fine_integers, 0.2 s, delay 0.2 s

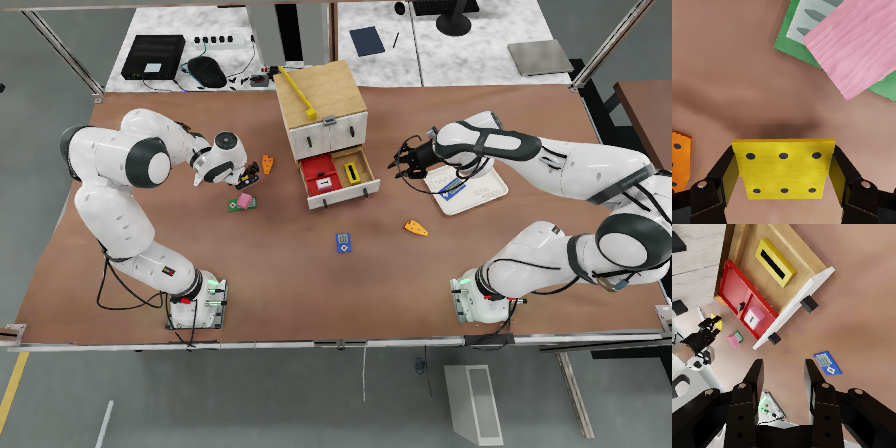R 348 -200 260, 7 67 -74, -50 -62 -60, 40. L 461 396 34, 19 12 -97, -51 86 1, 72. Camera -274 -8 1192, 41 1 -91, -1 -100 -2
34783,-19987,26013,-23229,6589,1615,3955,46138,39579,3405,-7775,28181,1009,7245

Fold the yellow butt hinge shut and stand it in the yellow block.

33036,-18161,28894,-22958,3482,396,3996,43446,34369,8562,-5031,27641,312,3232
